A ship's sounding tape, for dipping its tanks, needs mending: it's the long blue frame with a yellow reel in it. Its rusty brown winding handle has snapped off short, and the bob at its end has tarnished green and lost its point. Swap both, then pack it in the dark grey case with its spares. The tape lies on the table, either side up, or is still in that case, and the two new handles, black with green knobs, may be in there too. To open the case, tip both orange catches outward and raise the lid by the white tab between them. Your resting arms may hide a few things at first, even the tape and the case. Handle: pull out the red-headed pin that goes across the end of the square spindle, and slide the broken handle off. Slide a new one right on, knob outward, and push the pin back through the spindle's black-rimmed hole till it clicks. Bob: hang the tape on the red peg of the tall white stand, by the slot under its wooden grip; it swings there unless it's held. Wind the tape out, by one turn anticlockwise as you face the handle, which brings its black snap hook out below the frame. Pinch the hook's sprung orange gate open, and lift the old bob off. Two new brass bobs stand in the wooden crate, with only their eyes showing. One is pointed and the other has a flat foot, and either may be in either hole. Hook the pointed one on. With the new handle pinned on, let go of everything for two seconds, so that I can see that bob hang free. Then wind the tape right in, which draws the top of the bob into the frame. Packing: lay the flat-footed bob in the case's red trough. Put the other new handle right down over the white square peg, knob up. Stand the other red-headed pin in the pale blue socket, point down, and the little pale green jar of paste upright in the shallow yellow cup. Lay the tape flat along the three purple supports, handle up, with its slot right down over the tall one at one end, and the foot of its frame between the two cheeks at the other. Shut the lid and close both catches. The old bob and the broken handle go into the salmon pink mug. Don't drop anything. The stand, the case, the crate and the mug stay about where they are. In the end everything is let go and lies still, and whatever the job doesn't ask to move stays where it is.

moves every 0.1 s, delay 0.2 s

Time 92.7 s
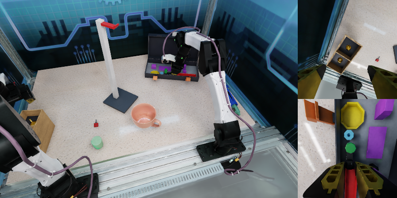C549 R541669451473596501508501600022 L386622347485597520580500560093

R501500496
R501499496
R501499496
R501499496
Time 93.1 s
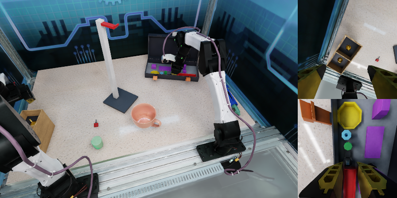C549 R541669452473596503509500600028 L386622347485597520580500560093

R502499496
R502499497
R502499497
R501500497
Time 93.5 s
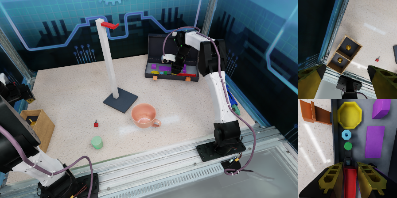C549 R541669452473596502510501600028 L386622347485597520580500560093

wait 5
R501494498
R501489498
R501483498
R500478499
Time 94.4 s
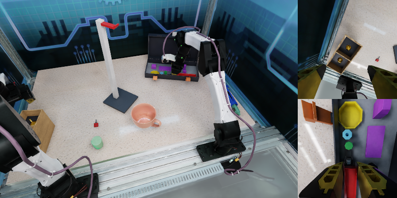C549 R541669451473596501510502600028 L386622347485597520580500560093

R497469502
R495463504504499502500
R488464495505500501500
R481469483504501500500
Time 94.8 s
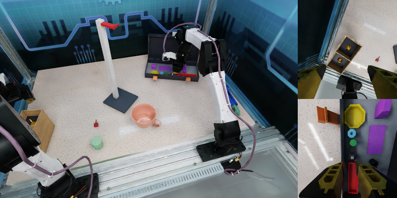C549 R542663449475597498510505599028 L386622347485597520580500560093

R477470476504501500500
R470459478509501501500
R468453484513502502500
R468456486515503503500
